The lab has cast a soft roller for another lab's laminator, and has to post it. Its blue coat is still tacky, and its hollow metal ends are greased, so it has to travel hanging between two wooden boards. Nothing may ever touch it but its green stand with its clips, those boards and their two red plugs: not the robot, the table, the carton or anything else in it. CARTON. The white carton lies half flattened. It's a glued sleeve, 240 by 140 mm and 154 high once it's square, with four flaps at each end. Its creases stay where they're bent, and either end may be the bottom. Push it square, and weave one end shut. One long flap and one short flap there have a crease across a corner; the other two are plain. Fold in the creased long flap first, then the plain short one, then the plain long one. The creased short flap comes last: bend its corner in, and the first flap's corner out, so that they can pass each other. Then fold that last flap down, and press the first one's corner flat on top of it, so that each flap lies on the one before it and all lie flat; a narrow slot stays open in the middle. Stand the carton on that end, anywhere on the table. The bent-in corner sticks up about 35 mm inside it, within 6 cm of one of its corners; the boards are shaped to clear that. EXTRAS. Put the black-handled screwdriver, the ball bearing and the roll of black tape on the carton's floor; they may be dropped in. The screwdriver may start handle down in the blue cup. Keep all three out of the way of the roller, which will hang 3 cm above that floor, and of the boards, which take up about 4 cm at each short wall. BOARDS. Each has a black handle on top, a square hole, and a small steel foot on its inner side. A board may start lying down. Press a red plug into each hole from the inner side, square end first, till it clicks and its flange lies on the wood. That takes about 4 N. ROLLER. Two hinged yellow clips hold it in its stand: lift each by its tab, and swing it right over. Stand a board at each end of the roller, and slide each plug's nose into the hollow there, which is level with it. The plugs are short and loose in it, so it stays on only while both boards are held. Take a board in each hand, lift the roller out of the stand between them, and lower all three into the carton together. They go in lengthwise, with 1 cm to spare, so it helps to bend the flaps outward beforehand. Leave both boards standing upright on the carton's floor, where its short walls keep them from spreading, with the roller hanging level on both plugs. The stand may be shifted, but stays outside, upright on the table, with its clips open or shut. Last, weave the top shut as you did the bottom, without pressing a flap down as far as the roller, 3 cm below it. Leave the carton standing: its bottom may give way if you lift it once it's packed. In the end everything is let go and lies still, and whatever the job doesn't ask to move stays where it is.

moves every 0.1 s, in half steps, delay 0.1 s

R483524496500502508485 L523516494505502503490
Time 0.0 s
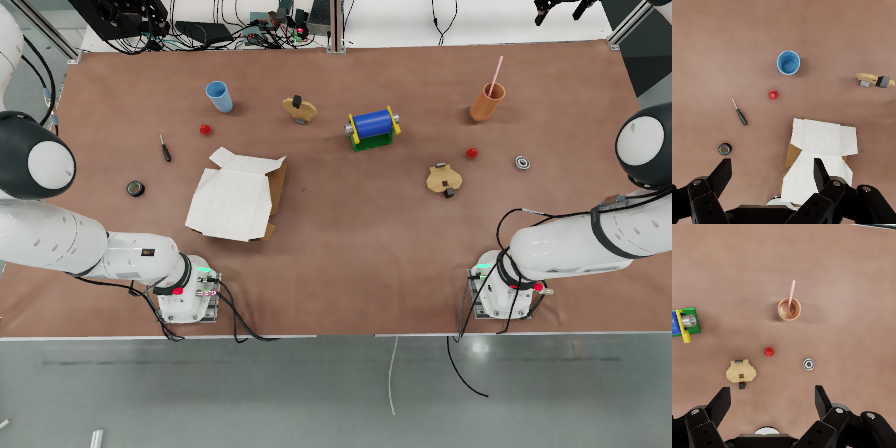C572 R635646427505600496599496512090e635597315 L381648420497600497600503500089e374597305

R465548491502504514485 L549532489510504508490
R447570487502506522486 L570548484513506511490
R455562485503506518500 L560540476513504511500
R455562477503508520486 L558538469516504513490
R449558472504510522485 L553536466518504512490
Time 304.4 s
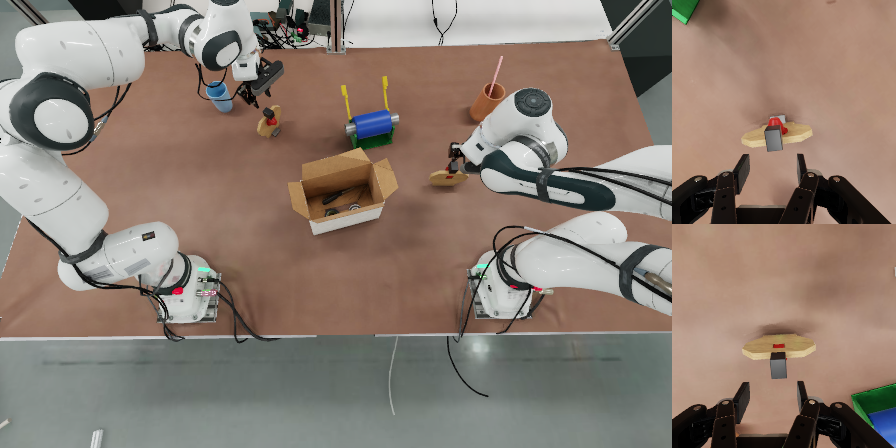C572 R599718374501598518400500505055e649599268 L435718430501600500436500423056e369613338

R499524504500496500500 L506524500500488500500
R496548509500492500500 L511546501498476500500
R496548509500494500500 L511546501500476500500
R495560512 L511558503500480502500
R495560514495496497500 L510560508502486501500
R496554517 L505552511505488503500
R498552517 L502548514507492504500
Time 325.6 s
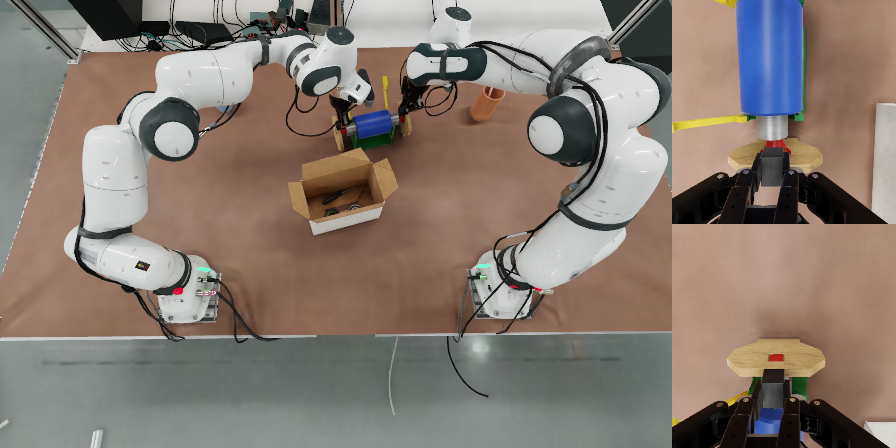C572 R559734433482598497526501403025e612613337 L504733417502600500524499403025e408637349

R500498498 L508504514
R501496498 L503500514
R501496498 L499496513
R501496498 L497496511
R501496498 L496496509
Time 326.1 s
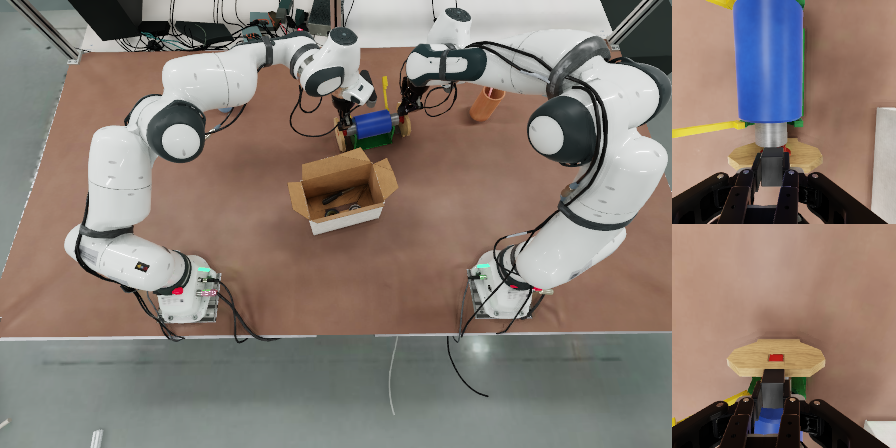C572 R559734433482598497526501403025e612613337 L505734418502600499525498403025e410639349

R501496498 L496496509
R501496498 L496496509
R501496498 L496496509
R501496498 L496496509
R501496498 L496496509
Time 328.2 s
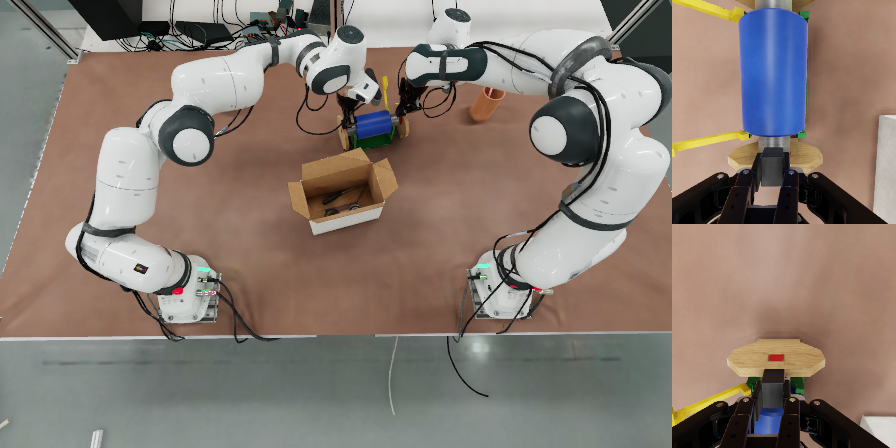C572 R557733431480598496527502404025e612612337 L509734419501600500525499403025e413643349

R484502500 L503498503
R485502500 L503498503
R488502501 L503498503
R495502505 L502498501
R500502508 L505498503
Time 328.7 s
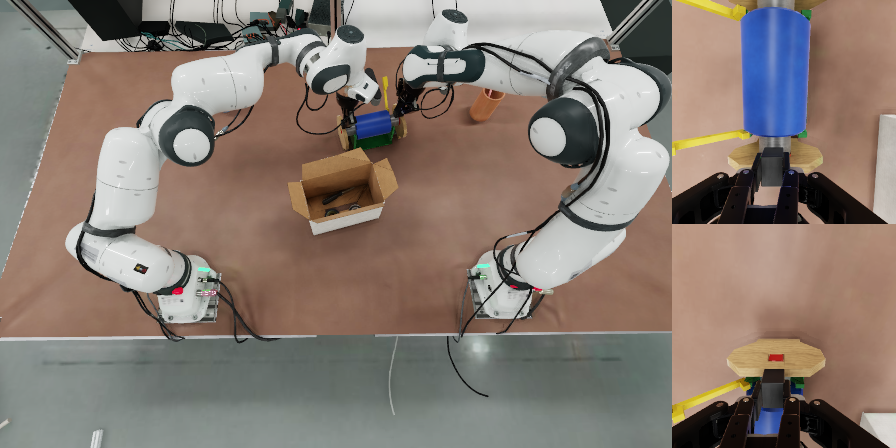C572 R555733431480598496527502404025e612612337 L508734420501600500525499403025e413643349

R500502508 L504498501
R500502508 L504498501
R500502508 L504498501
R500502508 L504498501
R500502508 L504498501
R500502508 L504498501
R502502508 L504498501
R501502506 L504498501
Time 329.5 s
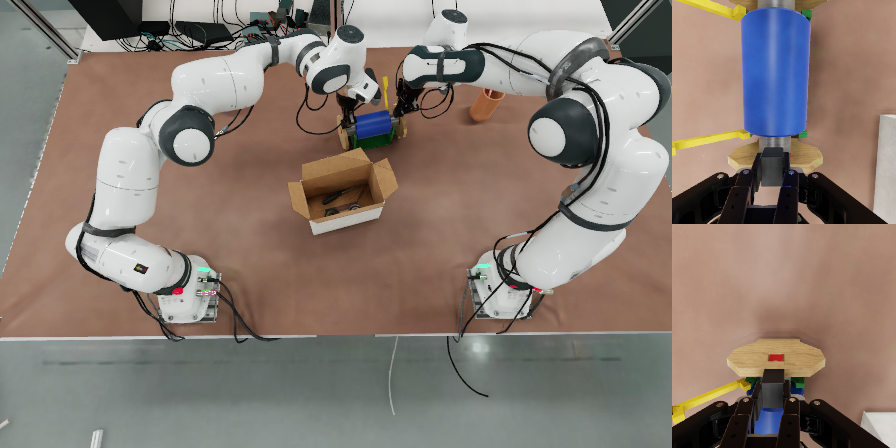C572 R555733431480598496526502403025e612612337 L508734420501600500525499403025e413643349

R501502506 L504498501
R501500504 L504498501
L504498501
L504498501
L504498501
L504498501
L504498501
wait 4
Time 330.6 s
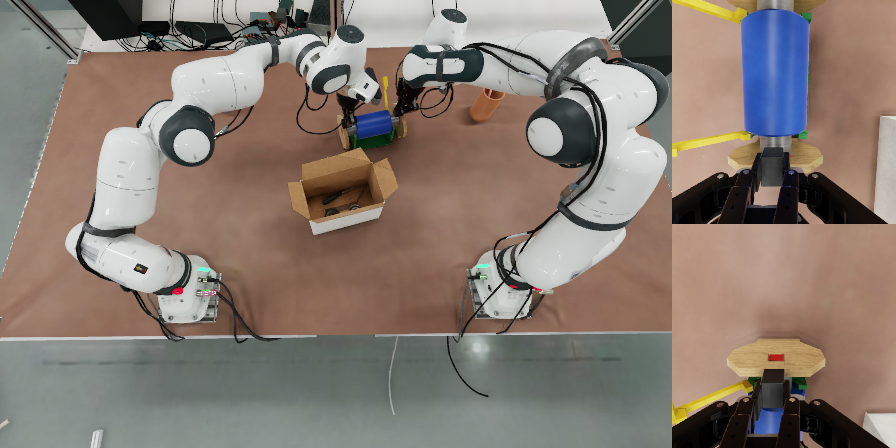C572 R555734432480598496526501403025e611613337 L509734420501600500525500403025e413643349

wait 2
R500486500 L502484500
R500470500 L502470500
R500450500 L500450500
R499434496 L500432498
R495414489 L496412493
R496400483 L497398486
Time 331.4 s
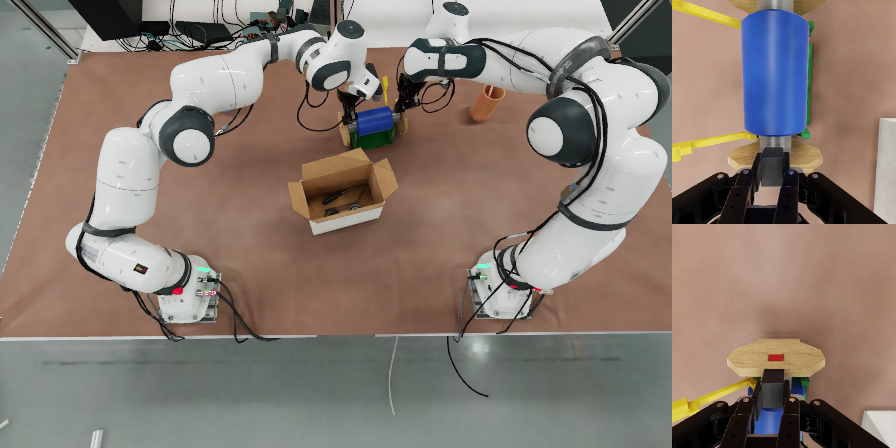C572 R556728434481598496526501403025e612612336 L509729422502600502526501403025e413642348

R493392473 L494390477
R491392465 L492390469494502500490
R486396454 L487394458493502498490
R484402446 L485400450493502498490
R480410437 L480408439
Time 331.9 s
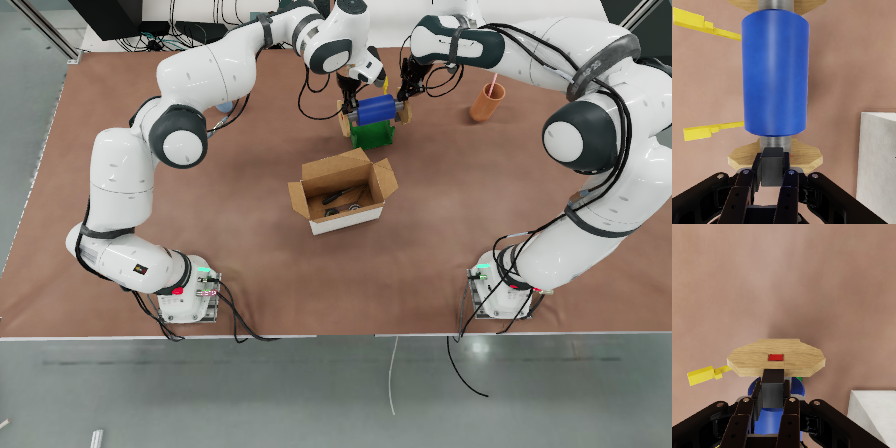C572 R555711431481598496526501403025e615607330 L509711419501600502526501403025e412636345

R475414428 L476414432
R471420421 L472420425
R469422413 L469422419
R469424411 L468424415
R468424409 L468424415
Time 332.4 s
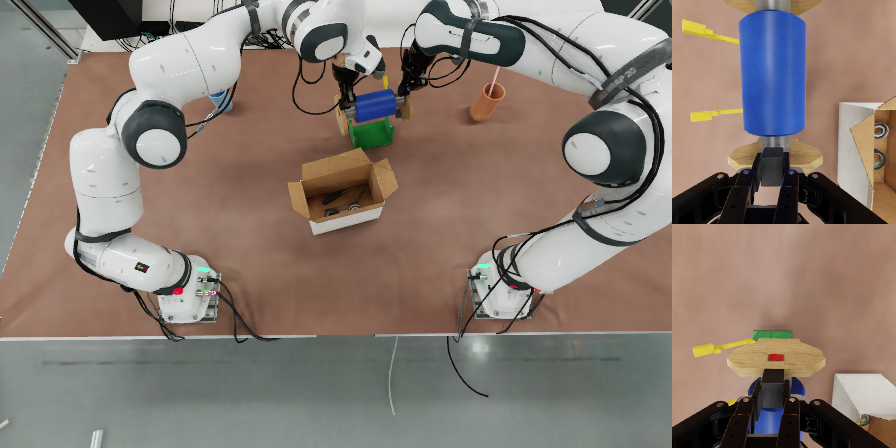C572 R552696423482598496526501403025e618602322 L506697410502600500524500403025e407625340

R468424409 L469424413
R469424411 L470426415
R468428409 L469428413498496500490
R466432410 L467432411
R465440404 L466440408
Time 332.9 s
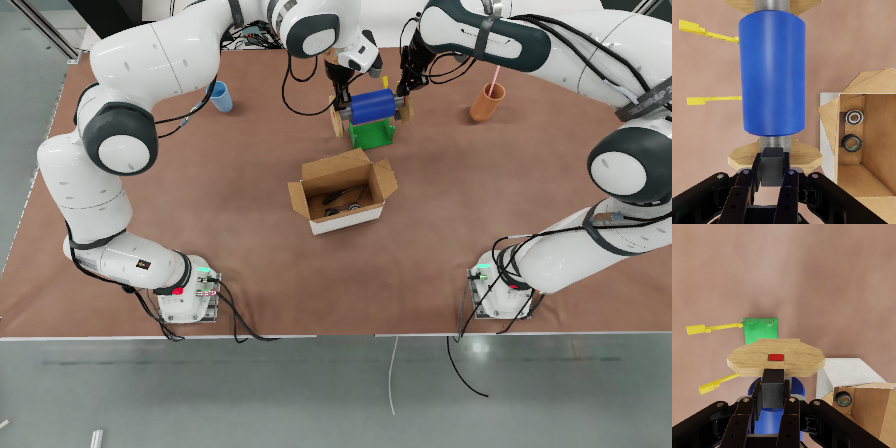C572 R548683411482598495526500403025e622598313 L502683399502600500524499403025e401615332

R462448400 L463448404
R461458396501498504490 L462458400
R458466393 L459466397
R458476391 L459478397
R459484391 L459488397
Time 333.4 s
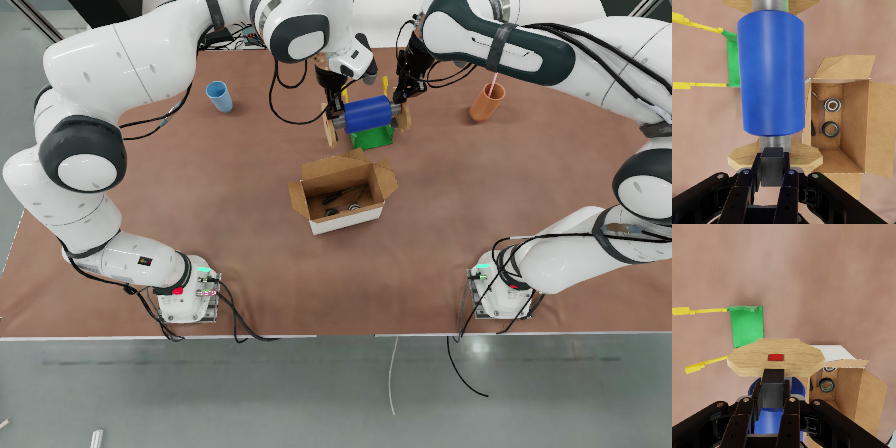C572 R542675396483598494527499404025e627596305 L497675383501600498525497403025e395605320

R459492391 L460496401503496497490
R462496392505500505490 L461500403505496497490
R460498393505500505490 L459502405506498499490
R459498395506500507490 L458502408506498499490
R458498399506500507490 L456502408506498499490
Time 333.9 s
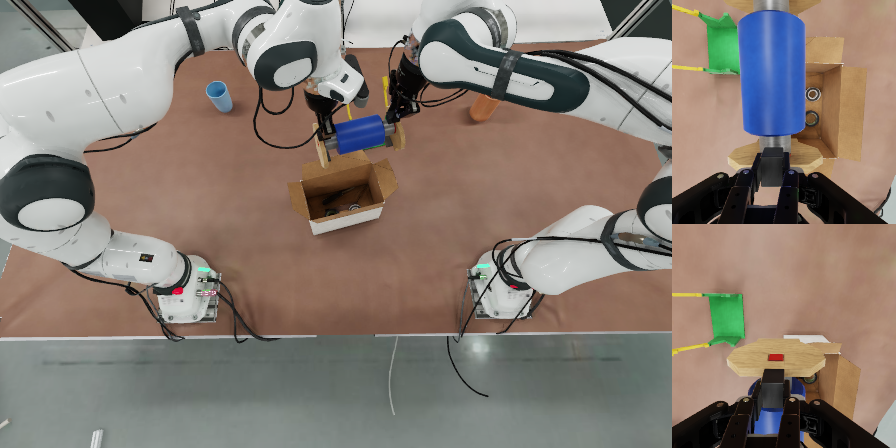C572 R537675379484598492528497404025e630595297 L491674365501600497527497404025e390598302

R456498402506502509490 L455502413506498499490
R457498404506502509490 L453502415508500498490
R457498404507502511490 L454502419508500498490
R465498428507502511490 L463502445508500498490e475500401
R470510440505502511490 L466514455507498496490e475502420
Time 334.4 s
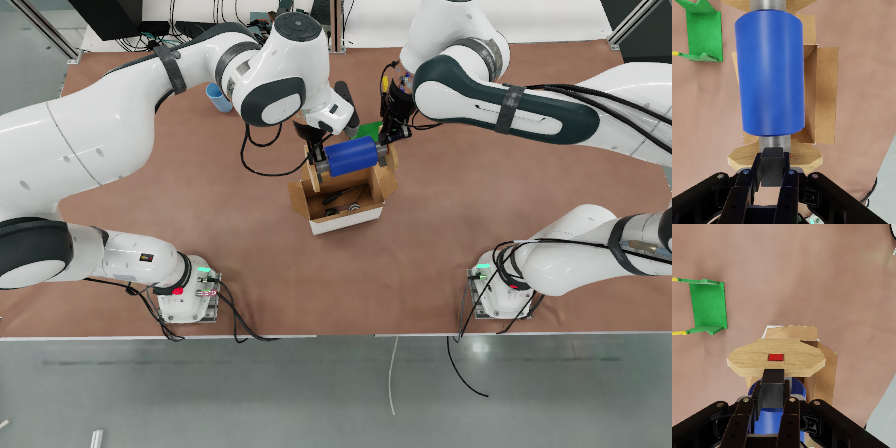C572 R531675363486599493529498404025e633594291 L486674348501600498527498404025e387596284

R475522451505504511490 L472526464
R478530456503504512490 L475534467
R481534466502504510490 L478540479
R485532475502504510490 L482536488
R487526483503504512490 L484532496
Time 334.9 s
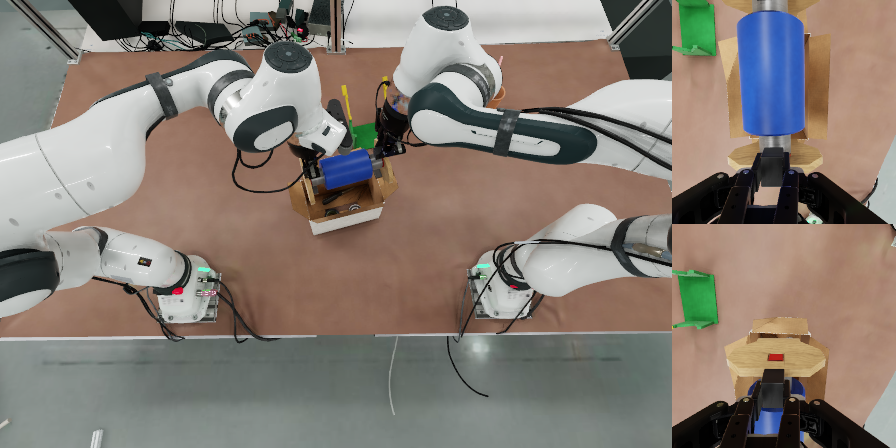C572 R529680357486599494529498404025e634594289 L484679343502600500527499404025e384596276

R488522486503504512490 L485526500
R489520488503502512490 L485522500
R489518488502502510490 L487520497
R489518488502502510490 L486522495
R489518488502502510490 L488522495
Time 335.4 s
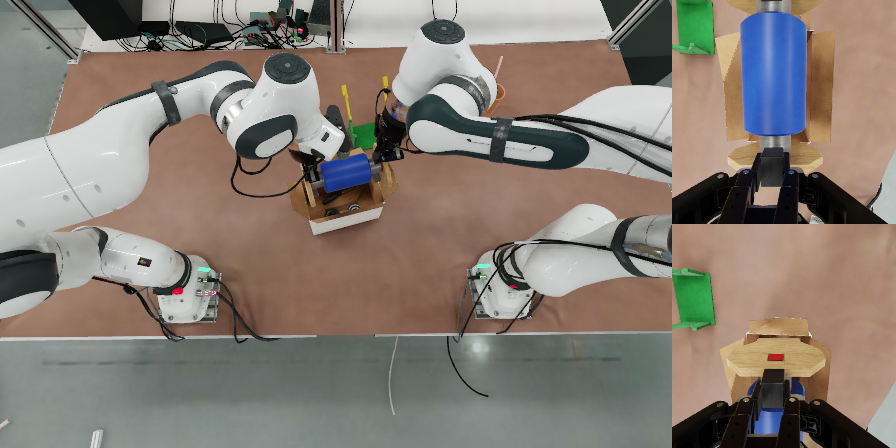C572 R529684357485599494528499404025e634594289 L483683343502600500527499404025e384596276

R489512488502502510490 L486516495
R487508491502500510490 L487512497
R487504491502500510490 L487506497
R489502490502500508490 L489504497
R489502490502500508490 L489504497
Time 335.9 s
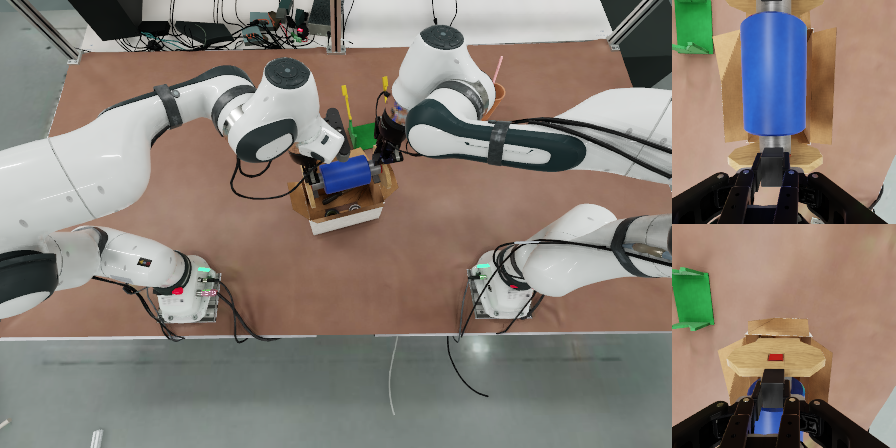C572 R529685356484599495528499404025e634594289 L483685343503600500527499404025e384596276

R489502490502500508490 L489504497
R489502490502500508490 L489504497
R489502490502500508490 L489504497
R490500492502500508490 L489504499
R492498494502500508490 L492500500
R495494495501500506490 L495496503
R497492497 L497494505
R500490498 L499494504
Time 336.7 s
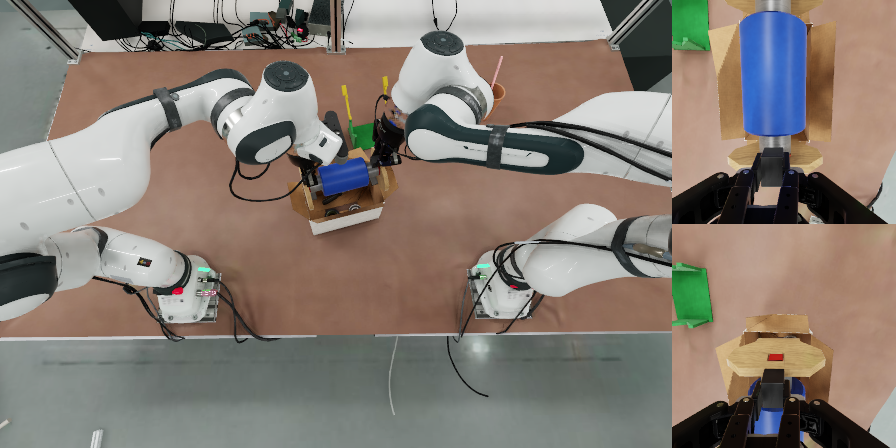C572 R527687356483598495527500404025e634594289 L482686342502600499527499404025e384596275

R500490498 L499494504
R500492498 L499496502
R500492498
R500494498
R500494498
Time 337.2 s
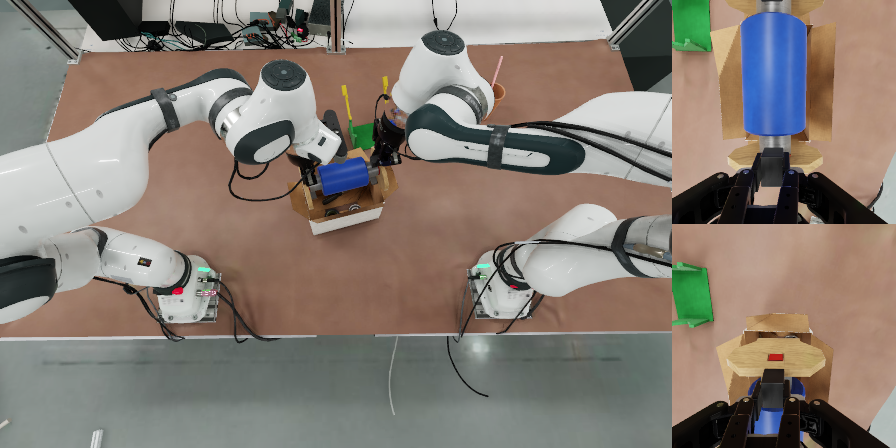C572 R527686356482598495527500404025e634594288 L482686343503600500527499404025e383596274

R500494498
R500494498
R500494498
R501494498
R501496498
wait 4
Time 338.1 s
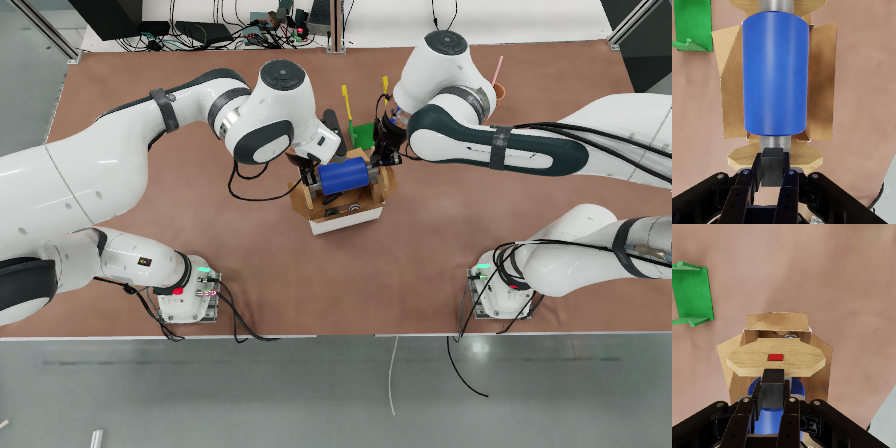C572 R527686355481598495527501404025e635594288 L481685343503600500527499404025e383596274

hold
hold
hold
R500508502 L502508501
R499514504500498502490 L500516502
